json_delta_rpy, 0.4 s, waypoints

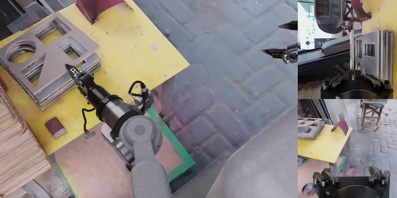R 293 -320 543, 77 23 -60, 28 -96 -2, 88. L 569 104 476, 97 5 -23, -23 -1 -97, 6. Camera 40 253 1335, 35 -27 -90, -61 -79 0

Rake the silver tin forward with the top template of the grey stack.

{"left": {"position": {"x": 0.4, "y": -0.6, "z": -7.7}, "rotation": {"roll": -0.1, "pitch": -0.2, "yaw": 0.0}, "grip": 0.00}}
